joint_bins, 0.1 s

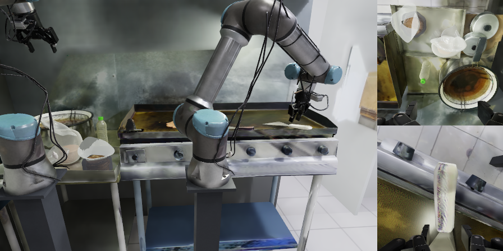R joints 23 -60 92 -121 -80 -92, 414 -829 79, 16 8 -98, -42 91 1, 49. L joints 73 -126 112 -102 -81 -16, 373 372 428, 47 2 -88, -2 100 1, 87. Camera -678 -193 465, 94 -6 -35, -6 -100 0

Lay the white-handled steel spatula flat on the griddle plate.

128 129 129 126 129 127 146 128 128 128 128 128 128 254
